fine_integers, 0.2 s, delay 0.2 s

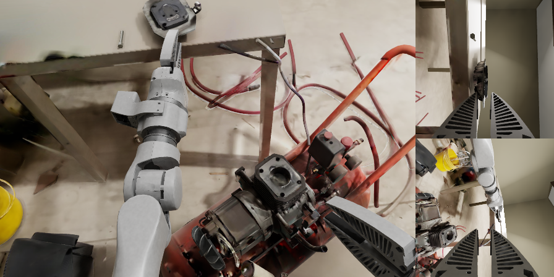R 540 42 865, 63 72 -29, 33 9 94, 26. L 868 375 832, 99 16 -4, 4 1 100, 27. Camera 363 142 1353, 47 19 -86, 21 -97 -10
54025,4240,86522,10066,20683,16552,2609,86784,37531,83178,11501,13592,13055,2708

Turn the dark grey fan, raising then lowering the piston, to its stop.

54036,4232,86536,10073,20702,16542,2760,79814,36305,81579,12559,13671,13048,2555
